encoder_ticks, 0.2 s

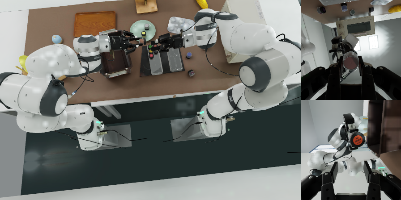R joints 21 -13 -6 -151 95 99 -48, 344 -51 246, -10 100 -2, -2 -2 -100, 56. L joints -3 -14 -25 -147 -107 110 -36, 389 14 235, 6 -99 -13, 99 4 15, 33. Camera -209 7 1086, 28 -2 -96, -10 -99 -1
2290,1903,1978,330,3130,3176,1501,56,2016,1894,1765,371,828,3299,1643,33

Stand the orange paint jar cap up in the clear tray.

2292,1933,1979,351,3152,3174,1477,57,1995,1849,1772,303,754,3257,1614,0
